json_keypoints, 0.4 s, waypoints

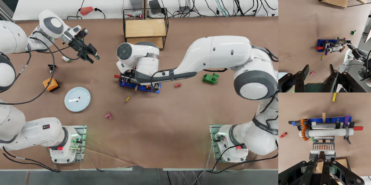R 423 45 203, 33 -14 -93, 27 96 -5, 15. L 458 323 219, -38 -60 -70, 1 -76 65, 60. Camera -57 34 1055, 33 2 -94, -1 -100 -2
{"right": {"points": [383.3, 62.0, 314.9, 417.8, 28.4, 203.6, 427.2, 61.6, 201.9]}, "left": {"points": [503.9, 395.6, 303.2, 458.6, 292.7, 245.1, 457.6, 353.8, 193.1]}}

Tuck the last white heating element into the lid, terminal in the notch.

{"right": {"points": [368.4, 63.1, 310.2, 416.5, 36.6, 203.1, 421.8, 55.9, 202.5]}, "left": {"points": [504.1, 395.3, 303.2, 458.8, 292.6, 245.0, 457.8, 353.4, 193.2]}}
